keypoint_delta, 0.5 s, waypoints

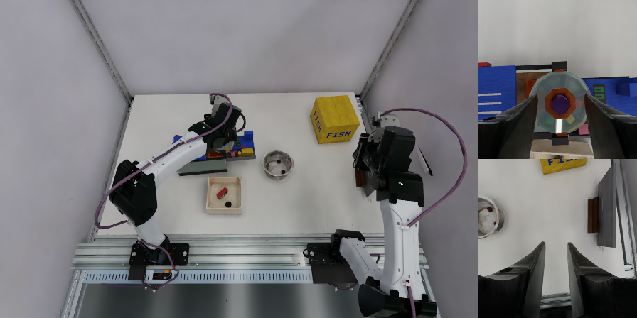R 353 677 415, 10 56 82, 99 0 -13, 23. L -75 776 574, -4 62 78, 100 -2 7, 51. Camera 966, -2 86 51, 100 2 0

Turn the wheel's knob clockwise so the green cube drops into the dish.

R500500500495500501504500499 L502498499498507497489505492
